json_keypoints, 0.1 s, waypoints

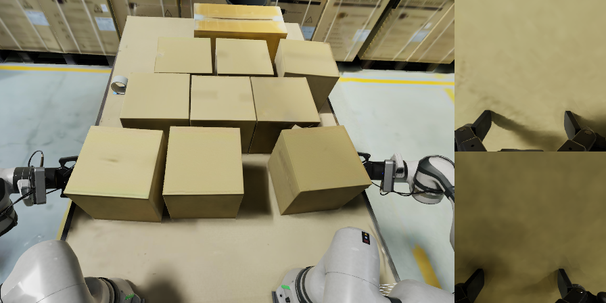R 418 -544 121, 20 93 -30, 74 5 67, 89. L 410 430 115, 20 -93 -31, -73 7 -68, 89. Camera -29 17 971, 53 -10 -84, -6 -100 8
{"right": {"points": [393.5, -656.4, 156.4, 377.2, -547.2, 84.3, 457.9, -541.4, 157.5]}, "left": {"points": [385.5, 541.3, 152.1, 370.3, 433.4, 77.9, 449.7, 426.1, 152.4]}}

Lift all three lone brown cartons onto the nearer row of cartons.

{"right": {"points": [373.6, -593.3, 156.3, 360.1, -484.1, 83.6, 441.0, -480.0, 156.6]}, "left": {"points": [382.3, 482.2, 151.4, 368.5, 373.6, 77.9, 448.5, 368.2, 152.0]}}
